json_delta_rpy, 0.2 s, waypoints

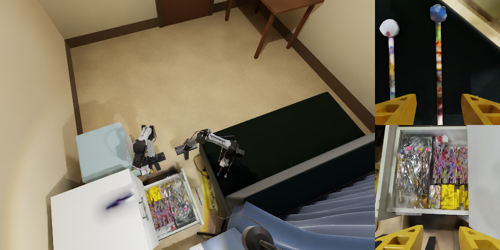R 199 -210 526, 57 1 -82, 1 -100 -1, 32. L 298 391 332, 27 -34 -90, -78 -63 0, 40. Camera 609 -64 1914, -43 17 -89, 36 93 0

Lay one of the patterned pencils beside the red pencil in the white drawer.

{"right": {"position": {"x": 0.1, "y": 0.3, "z": -0.1}, "rotation": {"roll": 0.0, "pitch": 0.0, "yaw": 0.1}, "grip": 0.33}, "left": {"position": {"x": 6.0, "y": -10.7, "z": -11.1}, "rotation": {"roll": -0.7, "pitch": 0.7, "yaw": 0.6}}}
